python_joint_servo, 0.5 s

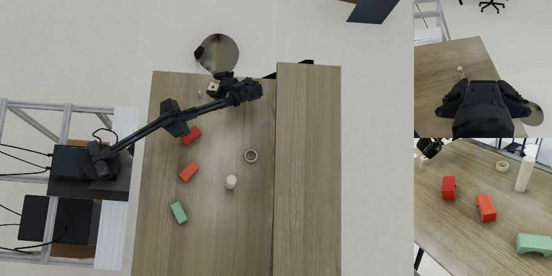R joints 27 64 -54 42 118 -129, 316 265 39, -78 27 -56, 32 95 1, 49. Camera 318 -226 1323, -1 24 -97, 100 5 0
arm.servo_j([0.464, 1.120, -0.942, 0.741, 2.057, -2.256])
arm.gripper.move(0.049)

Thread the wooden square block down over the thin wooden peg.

arm.servo_j([0.463, 1.148, -0.934, 0.730, 2.030, -2.284])
